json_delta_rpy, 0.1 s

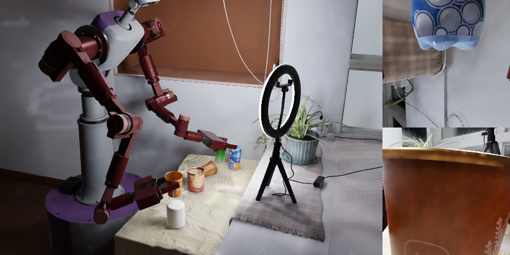R 439 -326 201, 82 48 31, 50 -86 1, 70. L 505 255 146, 67 67 -33, -70 71 1, 92. Camera 1000 -1676 957, -32 88 -34, 94 34 0

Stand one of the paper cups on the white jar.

{"right": {"position": {"x": -0.7, "y": 0.4, "z": -3.6}, "grip": 0.75}, "left": {"grip": 0.99}}
